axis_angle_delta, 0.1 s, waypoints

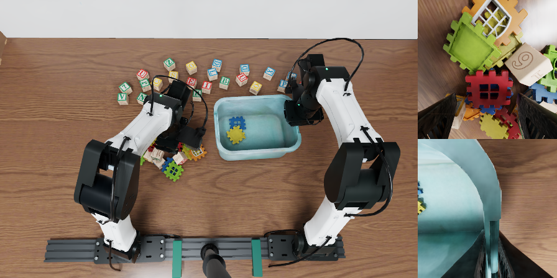R 363 -244 103, -2 1 -100, 6 -100 -1, 13. L 327 132 47, 2 0 -100, -96 28 -1, 69. Camera 20 37 893, 35 -2 -94, -1 -100 2

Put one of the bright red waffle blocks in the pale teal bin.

right position: 0.0 0.0 0.0; rotation: -0.51 0.86 0.05 0.4; gripper: 0.6
left position: -0.2 -0.1 -1.0; rotation: 0.19 0.97 -0.14 2.0; gripper: 7.0
